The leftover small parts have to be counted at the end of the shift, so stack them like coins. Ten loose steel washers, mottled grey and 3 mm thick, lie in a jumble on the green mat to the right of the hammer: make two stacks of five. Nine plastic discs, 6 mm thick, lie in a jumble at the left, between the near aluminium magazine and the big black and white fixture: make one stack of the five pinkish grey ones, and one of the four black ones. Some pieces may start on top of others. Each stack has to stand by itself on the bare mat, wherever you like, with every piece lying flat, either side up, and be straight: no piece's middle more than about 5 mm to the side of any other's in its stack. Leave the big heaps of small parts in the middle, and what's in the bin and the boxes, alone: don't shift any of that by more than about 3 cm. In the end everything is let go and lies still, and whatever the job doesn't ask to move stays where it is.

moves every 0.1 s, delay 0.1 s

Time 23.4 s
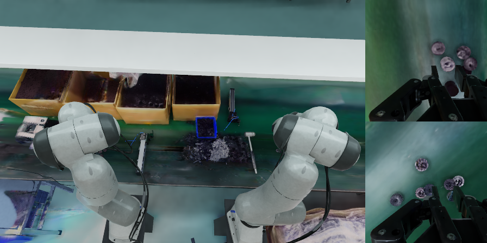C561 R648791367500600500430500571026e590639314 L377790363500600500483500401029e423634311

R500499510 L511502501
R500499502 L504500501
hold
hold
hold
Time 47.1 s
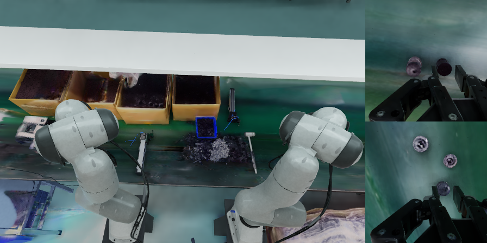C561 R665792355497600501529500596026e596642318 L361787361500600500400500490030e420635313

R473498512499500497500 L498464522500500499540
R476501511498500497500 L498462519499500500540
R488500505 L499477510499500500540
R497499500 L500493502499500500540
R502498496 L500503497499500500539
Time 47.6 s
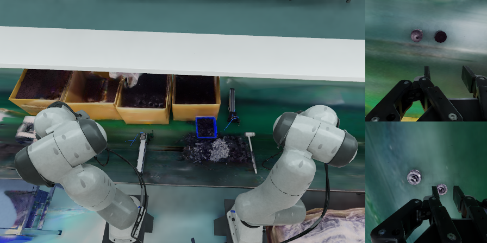C561 R656791360500600500529500596026e592641317 L360774369501600500400501490057e417631301

R500499498 L501502500500500500530
L500500501500499500521
L499500500500500500513
L500500501500500500505
hold
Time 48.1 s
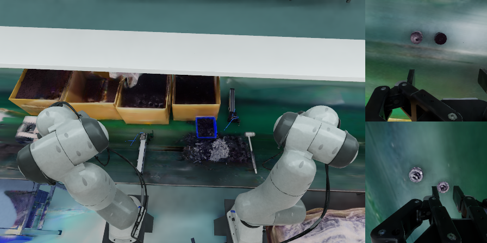C561 R656791359500600500529500596026e592641317 L360774369500600500400500491088e418632302

hold
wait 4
R501505500
R501511501
R501513501
R502512502
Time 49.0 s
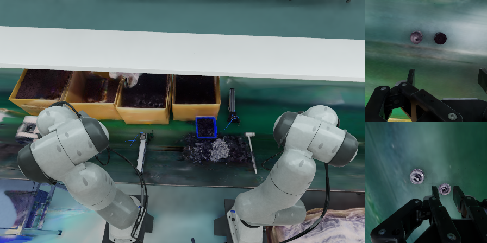C561 R656794359500600499529501596026e592641318 L360774369500600500400500490088e418632303

R501506502
R502504501
R502503501
R501503501
R501502501501500499473
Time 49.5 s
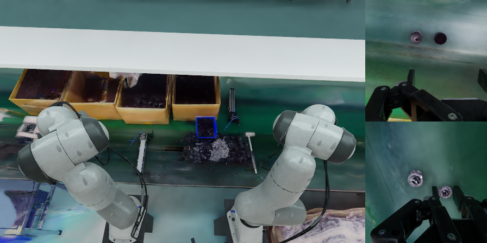C561 R656796359500600499529501596026e593643320 L360774369500600500400500490088e418632303

R501502501501500499474
R501502500500500500477
R500502500500500500481
R500502500500500500481
R500502500500500500481
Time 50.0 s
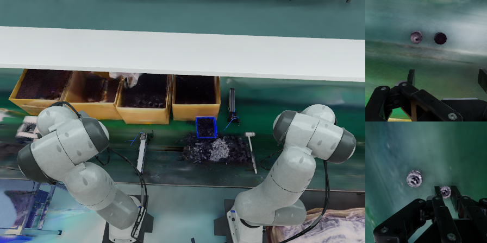C561 R656796359500600500529500596019e593643319 L360774369500600500400500490088e418632303

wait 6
R500498500
R500495500
R509483495
R518473489
R523479485
R521493486
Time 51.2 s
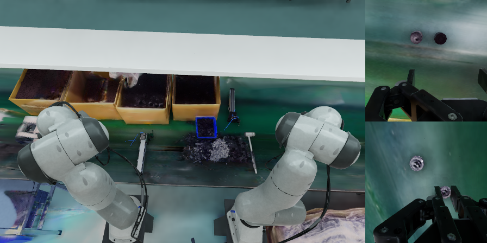C561 R662788356500600501529500596018e594641316 L360774369500600500400500490088e418632303

R512503493
R504501500
R499498503
R500498501
R500499501
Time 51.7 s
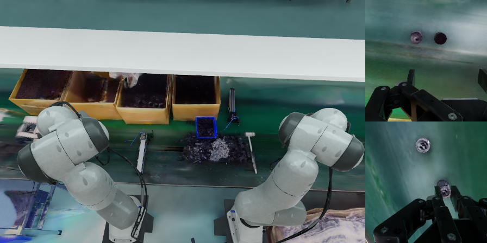C561 R665789354500600500529500596018e595641315 L360774369500600500400500490088e418632303

hold
R500504501
R500508501
R501510500
R502509500
R501504501
R501503501
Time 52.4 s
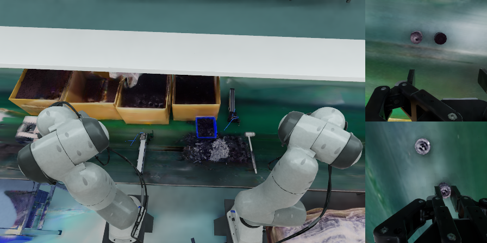C561 R665792354500600500529500596018e596642317 L360774369500600500400500490088e418632303

R501502501500500499514
R501502500500500499508
R501501500500500500508
hold
R500497500
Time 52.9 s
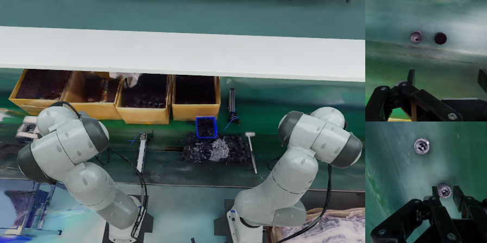C561 R665792354500600500529500596026e596642317 L360774369500600500400500490088e418632303

R500494500
R501482500
R501471499
R501458498500500500540
R501453496499500500540
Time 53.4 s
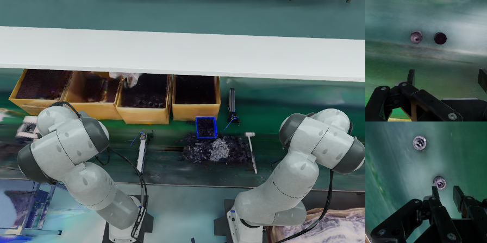C561 R667782355501600501529499596030e594638311 L360774369500600500400500490088e418632303

R500471496499500500540
R499491497499500500540
R500505498499500500538
R500503501500500500528
R500499501501500500519
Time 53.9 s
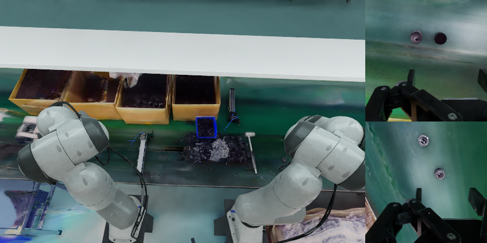C561 R667775354500600500529500596078e593634302 L360774369500600500400500490088e418632303

R500499499500500500509
hold
hold
hold
hold
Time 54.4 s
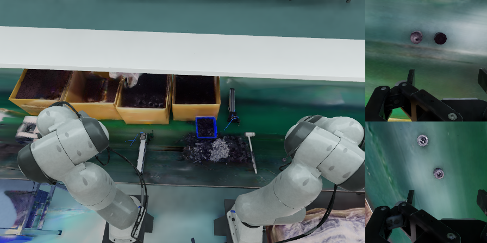C561 R667774354500600500529500596087e593634302 L360774369500600500400500490088e418632303

hold
hold
hold
hold
hold
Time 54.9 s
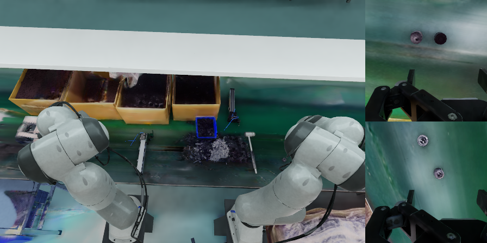C561 R667774354500600500529500596087e593634302 L360774369500600500400500490088e418632303

hold
hold
hold
hold
hold
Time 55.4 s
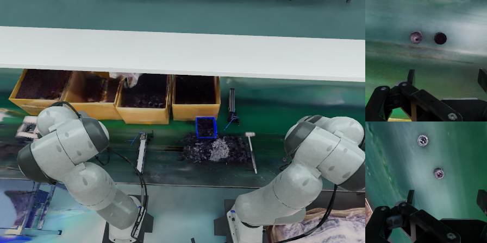C561 R667774354500600500529500596087e593634302 L360774369500600500400500490088e418632303

done
